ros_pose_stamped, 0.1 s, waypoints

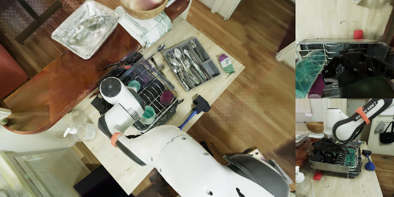R 693 250 115, 15 3 -99, 94 29 15, 56. Camera 442 217 915, 23 -13 -97, -49 -87 0
pose: {position: {x: 0.6930, y: 0.2498, z: 0.1148}, orientation: {x: 0.593, y: 0.802, z: 0.054, w: 0.052}}
gripper: {position: 0.0565}

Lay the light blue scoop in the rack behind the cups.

pose: {position: {x: 0.7036, y: 0.2655, z: 0.0935}, orientation: {x: 0.600, y: 0.795, z: 0.069, w: 0.051}}
gripper: {position: 0.0169}
